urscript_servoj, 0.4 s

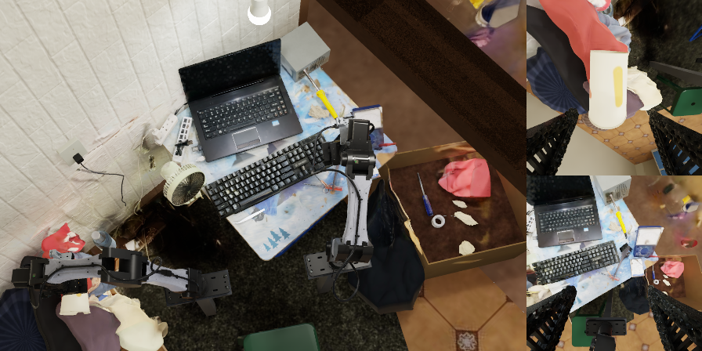R joints -14 76 99 -85 -7 -11, 273 -274 711, 49 0 -87, -2 -100 -2, 94. L joints 80 119 98 -72 -1 84, 62 611 472, -3 -5 -100, -8 -100 5, 94. Camera -355 84 2518, 31 -6 -95, -19 -98 0
servoj([-0.2478, 1.3338, 1.7353, -1.4761, -0.1192, -0.1945]) # right
rq_move(0) # right
servoj([1.3956, 2.0826, 1.7147, -1.2523, -0.0185, 1.4689]) # left
rq_move(0) # left

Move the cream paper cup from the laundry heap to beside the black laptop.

servoj([1.3674, 2.1154, 1.5754, -1.0331, -0.0399, 1.4784]) # left
